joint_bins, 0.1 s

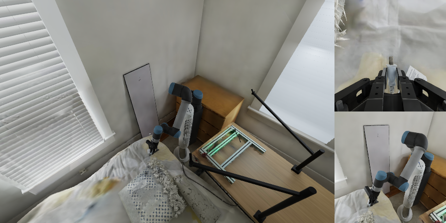R joints 26 -139 -84 -26 -275 13, 782 204 741, 37 8 -93, 20 -98 0, 16. Camera 1125 927 2120, -41 -56 -72, -81 59 0

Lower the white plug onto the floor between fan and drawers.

128 128 128 128 128 128 0
